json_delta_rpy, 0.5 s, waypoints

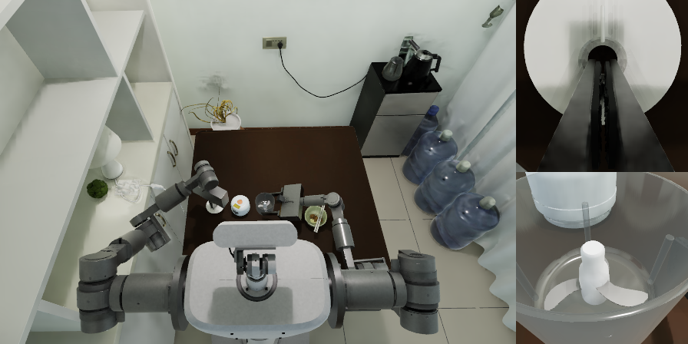R 489 -36 39, 15 90 -41, 98 -17 -1, 88. L 482 208 46, 0 0 -100, -51 -86 0, 1. Camera -175 -11 1306, 56 1 -83, -1 -100 -2

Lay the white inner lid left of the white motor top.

{"right": {"position": {"x": 1.7, "y": -2.1, "z": 0.3}, "rotation": {"roll": 0.0, "pitch": -0.1, "yaw": -0.2}, "grip": 0.87}, "left": {"position": {"x": 0.7, "y": 1.8, "z": -26.1}, "rotation": {"roll": -0.1, "pitch": -0.3, "yaw": 0.0}, "grip": 0.00}}
